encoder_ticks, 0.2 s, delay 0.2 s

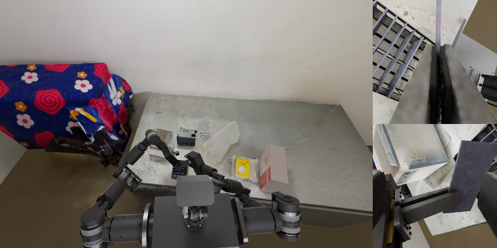R joints 132 -107 26 108 3 -101 -50, 382 -10 243, 62 43 -66, -54 -38 -75, 59. L joints -139 -97 135 -74 -62 96 6, 396 56 172, -25 -51 -82, -83 -32 45, 1. Camera -113 35 1246, 62 -4 -79, -5 -100 0
3552,825,2339,3279,2079,902,1481,59,470,943,3585,1211,1339,3135,2112,1

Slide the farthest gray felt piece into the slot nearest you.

3552,825,2339,3279,2079,902,1481,59,589,952,3702,1035,1556,3168,2343,0
